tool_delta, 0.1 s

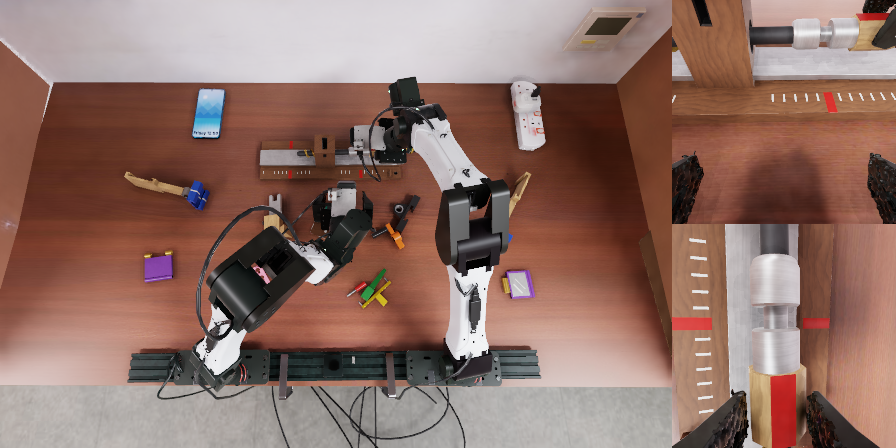R 106 837 474, -30 92 27, -3 -29 96, 29. L 22 863 358, 7 43 90, 100 -4 -6, 88. Camera 903, 0 95 31, 100 0 0

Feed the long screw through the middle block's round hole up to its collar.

R507494513502498501471 L500500500500500500500
